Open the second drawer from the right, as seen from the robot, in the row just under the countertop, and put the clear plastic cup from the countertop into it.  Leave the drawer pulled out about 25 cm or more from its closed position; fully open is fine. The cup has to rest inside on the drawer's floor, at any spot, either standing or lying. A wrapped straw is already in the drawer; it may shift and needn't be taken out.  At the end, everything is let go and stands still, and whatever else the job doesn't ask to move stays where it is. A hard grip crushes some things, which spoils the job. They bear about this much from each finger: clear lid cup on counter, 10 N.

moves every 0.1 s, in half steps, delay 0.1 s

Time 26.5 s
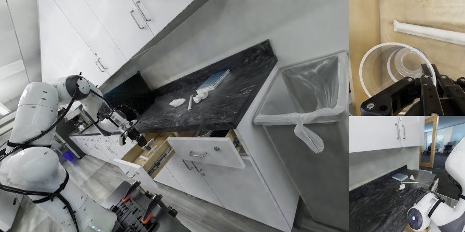C518 R387608486536585461438553558008e380473424

R516514500503500492500
R511504505503500492500
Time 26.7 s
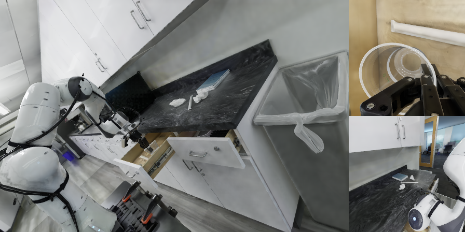C518 R388611485536585461439553558008e381474425

R509500505503500494500
R508500503503500494500
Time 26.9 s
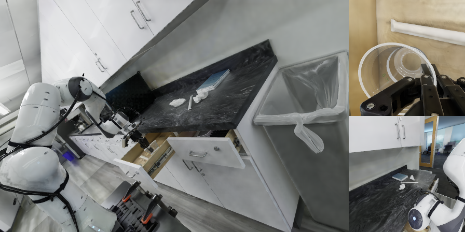C518 R388612486536585461439553559008e381475425

R508500501503500494500
R508502501503500494500
